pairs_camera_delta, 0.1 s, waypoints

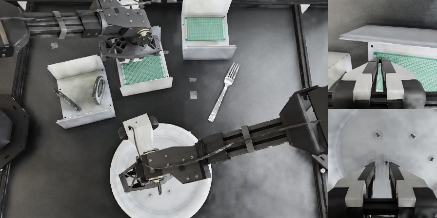R -27 164 751, -3 28 96, 93 -35 13, 20. L -109 -140 837, -27 23 94, 94 -15 30, 3. Camera 788, 1 -29 -96

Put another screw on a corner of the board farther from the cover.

R: position x=+7 y=+1 z=+9 rotation rx=+0.0 ry=+1.3 rz=-0.6 grip=-1 | L: position x=-1 y=+3 z=+3 rotation rx=-0.2 ry=-0.2 rz=-0.1 grip=-3
